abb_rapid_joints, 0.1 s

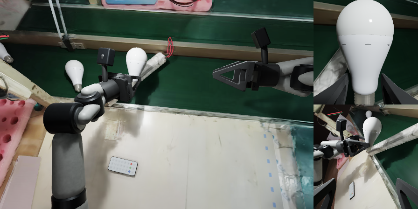R joints -35 43 -29 -71 59 41 -72, 524 -155 179, 13 97 -21, 60 -24 -76, 81. L joints 10 -3 -1 -123 -2 63 -29, 544 88 106, 70 -49 -52, -34 -87 37, 44. Camera 265 -15 564, 39 4 -92, 6 -100 -2
T_ROB_R: MoveAbsJ [-35.2,43.3,-28.8,-71.3,58.7,40.6,-71.8], vmax, fine, tool0;
T_ROB_R: g_MoveTo 81.0;
T_ROB_L: MoveAbsJ [10.2,-3.0,-1.1,-123.0,-1.6,63.4,-28.6], vmax, fine, tool0;
T_ROB_L: g_MoveTo 43.9;

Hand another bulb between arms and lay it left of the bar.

T_ROB_R: MoveAbsJ [-34.8,45.5,-28.7,-71.8,58.9,39.8,-73.9], vmax, fine, tool0;
T_ROB_R: g_MoveTo 82.7;
T_ROB_L: MoveAbsJ [4.2,-5.0,2.5,-118.1,-5.8,69.8,-22.5], vmax, fine, tool0;
T_ROB_L: g_MoveTo 0.0;
